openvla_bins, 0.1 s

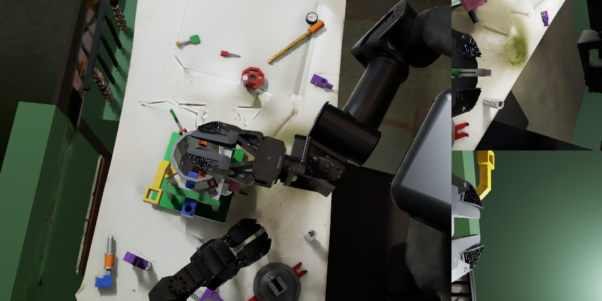R -54 -13 888, -96 -26 7, 27 -92 29, 23. L 70 174 1002, 70 -34 63, 59 77 -24, 10. Camera 1105, 0 -30 -96

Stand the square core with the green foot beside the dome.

128 128 128 128 128 128 72 131 125 132 128 129 130 0
